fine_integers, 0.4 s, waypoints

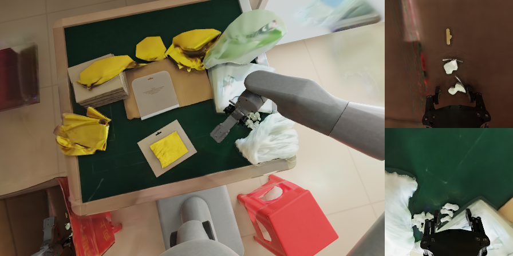R 410 -269 48, 1 -1 -100, 81 59 0, 57. L 62 651 -256, 6 24 -97, 10 -97 -23, 57. Camera 284 -70 703, 19 -4 -98, -24 -97 -1
40973,-26920,4831,14212,27937,-44,5698,6186,65091,-25647,-28972,-1383,-1077,5711

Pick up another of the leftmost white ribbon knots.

40958,-26929,4810,14201,27933,-26,5722,6979,64236,-19425,-29422,-1508,-1135,5776
